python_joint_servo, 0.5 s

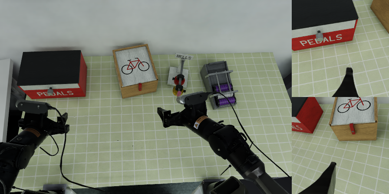R joints 28 58 -39 10 24 9, 265 -139 234, 65 42 -63, 32 -91 -28, 100. L joints -14 49 -38 1 37 -2, 253 248 227, 69 -13 -71, -18 -98 0, 59. Camera -1 -7 909, 41 -6 -91, -5 -100 4
right.servo_j([0.488, 1.006, -0.682, 0.166, 0.418, 0.164])
right.gripper.move(0.100)
left.servo_j([-0.236, 0.855, -0.668, 0.015, 0.654, -0.038])
left.gripper.move(0.059)

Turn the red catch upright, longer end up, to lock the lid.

right.servo_j([0.440, 0.902, -0.666, 0.046, 0.582, 0.060])
left.gripper.move(0.060)
